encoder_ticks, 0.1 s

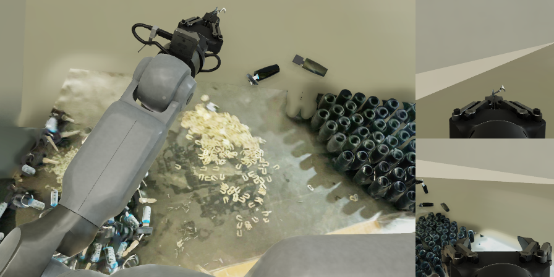R joints 43 -54 -66 124 55 -32 -51, 304 -452 231, 76 31 -57, 38 -92 2, 89. L joints 40 -55 2 -97 -36 28 -7, 647 120 80, 87 -36 -35, -41 -91 -7, 3. Camera -2 219 839, 43 -9 -90, -4 -100 7
2533,1438,1301,3454,2675,1683,1473,89,2502,1426,2076,948,1640,2363,1970,3

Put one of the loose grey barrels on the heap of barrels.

2533,1438,1301,3454,2675,1683,1473,89,2488,1430,2067,918,1626,2397,1963,0
